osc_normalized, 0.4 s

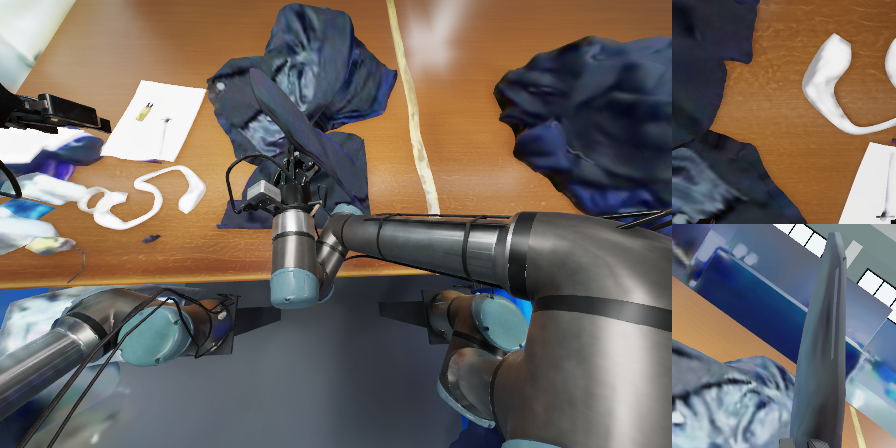R 369 80 340, 99 6 -14, 13 -81 57, 9. L 364 442 422, 48 -1 -88, 0 100 -2, 88. Camera 51 7 744, 34 -4 -94, -4 -100 3

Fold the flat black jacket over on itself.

[0.000, 0.116, -0.095, -0.094, 0.007, 0.040, 0.99, 0.000, 0.000, 0.000, 0.000, 0.000, 0.000, -1.00]
